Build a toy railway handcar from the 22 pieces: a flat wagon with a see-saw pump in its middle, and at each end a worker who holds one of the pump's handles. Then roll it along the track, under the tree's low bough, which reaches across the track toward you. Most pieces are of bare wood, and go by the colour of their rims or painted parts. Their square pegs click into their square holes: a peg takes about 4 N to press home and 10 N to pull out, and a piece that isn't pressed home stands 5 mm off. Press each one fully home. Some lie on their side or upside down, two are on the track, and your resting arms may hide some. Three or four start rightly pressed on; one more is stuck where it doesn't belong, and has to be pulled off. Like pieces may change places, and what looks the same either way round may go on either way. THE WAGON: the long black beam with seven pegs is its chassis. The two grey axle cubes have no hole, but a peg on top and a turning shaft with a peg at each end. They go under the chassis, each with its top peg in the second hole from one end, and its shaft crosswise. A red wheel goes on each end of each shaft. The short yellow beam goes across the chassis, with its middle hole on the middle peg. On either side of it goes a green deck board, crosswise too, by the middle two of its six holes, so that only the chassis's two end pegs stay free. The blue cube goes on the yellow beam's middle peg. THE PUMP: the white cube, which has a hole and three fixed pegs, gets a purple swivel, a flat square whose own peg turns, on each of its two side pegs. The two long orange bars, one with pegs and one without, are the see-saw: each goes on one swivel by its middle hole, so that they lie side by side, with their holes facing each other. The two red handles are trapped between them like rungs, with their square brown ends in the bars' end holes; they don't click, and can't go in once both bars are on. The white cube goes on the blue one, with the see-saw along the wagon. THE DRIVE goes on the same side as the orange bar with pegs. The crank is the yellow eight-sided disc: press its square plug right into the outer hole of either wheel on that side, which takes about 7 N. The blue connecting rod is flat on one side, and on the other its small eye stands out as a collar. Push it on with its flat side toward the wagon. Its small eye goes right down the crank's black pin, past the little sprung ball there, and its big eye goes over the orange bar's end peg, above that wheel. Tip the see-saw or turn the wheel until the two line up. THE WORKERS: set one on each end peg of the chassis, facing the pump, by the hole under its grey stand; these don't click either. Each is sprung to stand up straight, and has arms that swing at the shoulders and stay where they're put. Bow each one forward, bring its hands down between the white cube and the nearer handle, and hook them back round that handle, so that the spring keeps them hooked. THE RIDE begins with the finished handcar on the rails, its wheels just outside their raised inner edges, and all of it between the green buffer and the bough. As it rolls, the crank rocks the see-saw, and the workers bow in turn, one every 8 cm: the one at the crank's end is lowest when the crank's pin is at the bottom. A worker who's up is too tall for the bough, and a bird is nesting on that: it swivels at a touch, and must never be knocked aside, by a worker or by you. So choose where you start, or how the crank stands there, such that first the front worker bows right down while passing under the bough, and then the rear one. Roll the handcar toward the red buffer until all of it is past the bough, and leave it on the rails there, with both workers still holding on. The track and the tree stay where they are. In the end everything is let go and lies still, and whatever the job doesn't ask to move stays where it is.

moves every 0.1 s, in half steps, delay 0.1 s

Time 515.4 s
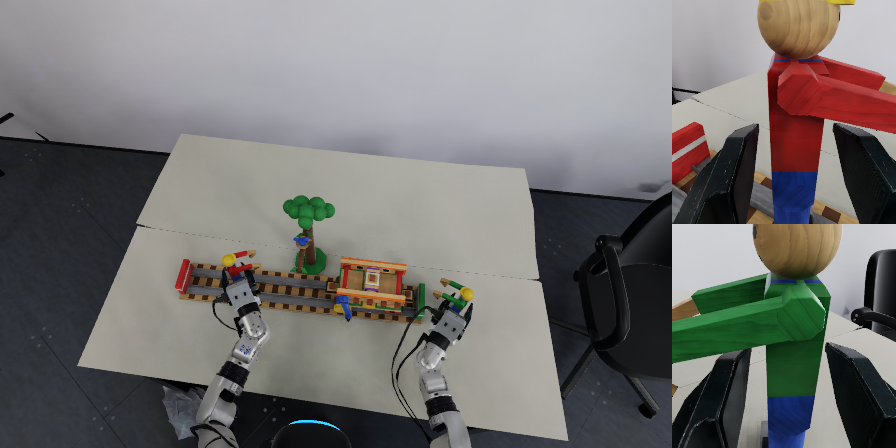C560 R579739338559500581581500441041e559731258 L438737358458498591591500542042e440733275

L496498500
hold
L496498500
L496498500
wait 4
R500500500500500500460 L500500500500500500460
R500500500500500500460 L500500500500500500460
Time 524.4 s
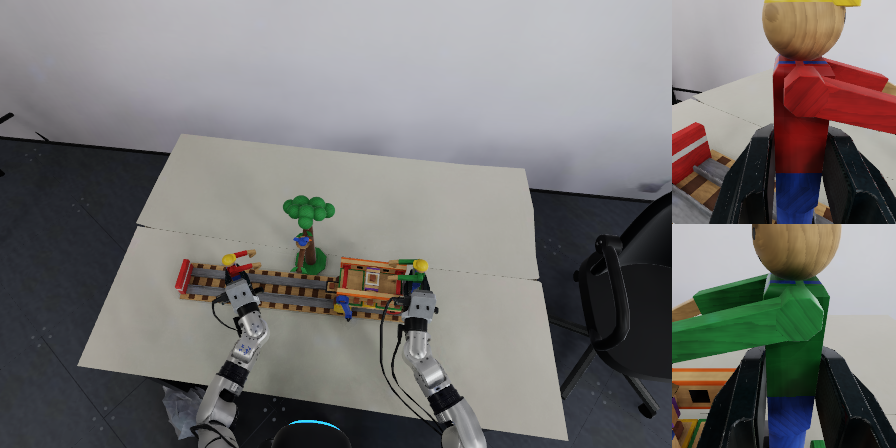C560 R548718347513499599599500487022e563722262 L438736358458498591591499542022e440733275

hold
hold
hold
hold
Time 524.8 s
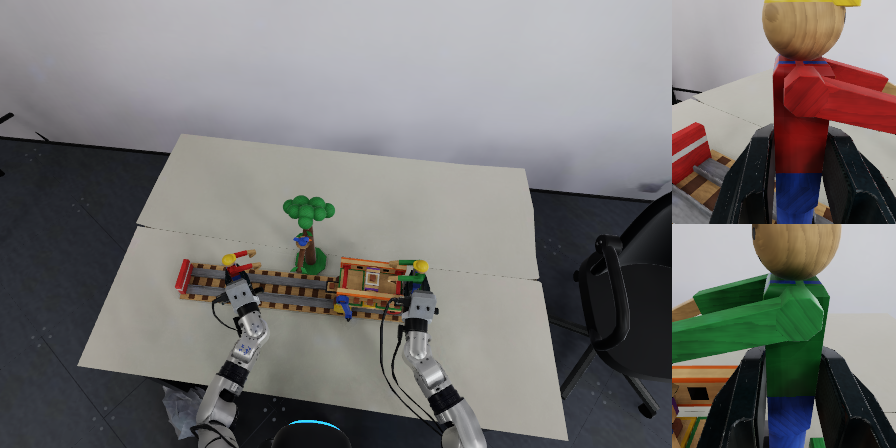C560 R548719347513499599599500487022e563722261 L438736358458498591591499542022e440733275

hold
hold
R500500498
hold
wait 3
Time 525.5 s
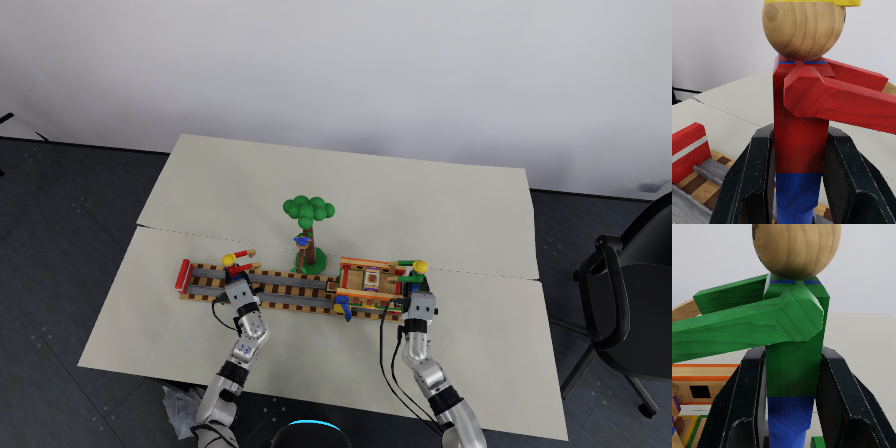C560 R548719347512499599599500488022e563722261 L438736358458498591591499542022e440733275

hold
R502504500
R502508500
R502510500
R502510502
R498512502
R498514502
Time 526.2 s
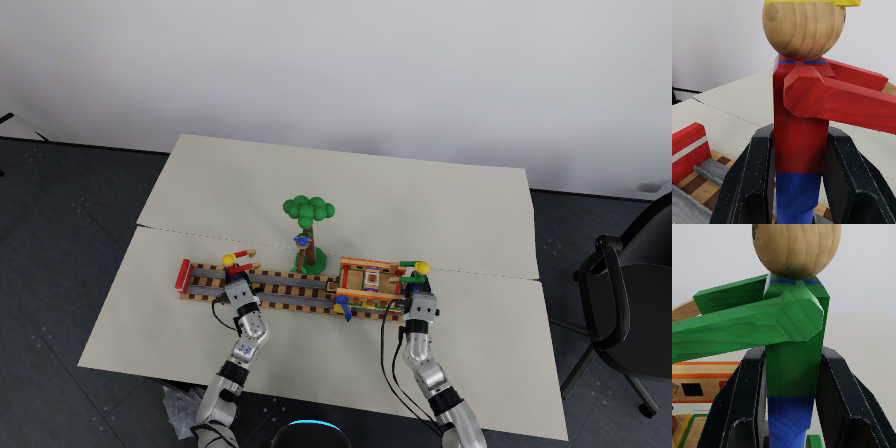C560 R549720347514498599599500486022e563722261 L438736358458498591591499542022e440733275

R496512500
R496512500
R496512500
R496512500
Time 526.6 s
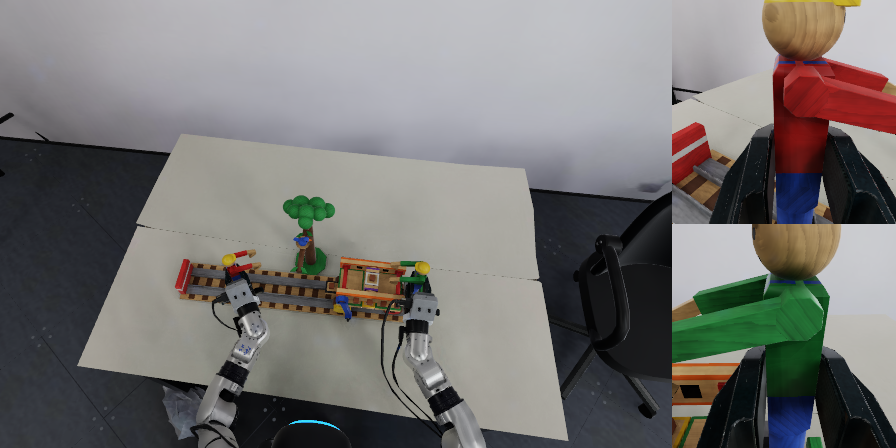C560 R549720347513497599599500487022e563723261 L438736358458498591591499542022e440733275

R496512500
R496512500
R496512500
R496512500
R498510500
R498510500
R498510500
R498510500
R498510500
R498510500
R498510500
R498510500
R498508500
R498508500
R498508500
R500506500
R500506500
R498506498
R500506498
R498506498
R500506500
R500506498
R498510498
R498512498
R496516498
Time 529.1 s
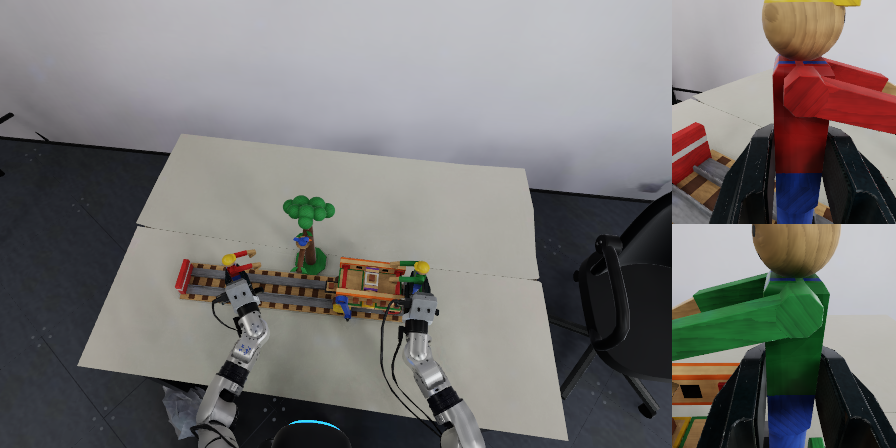C560 R549720347513497599599500487022e563723261 L438736358458498591591499542022e440733275

R496518498
R498520498498500500500
R500520498
R500516498
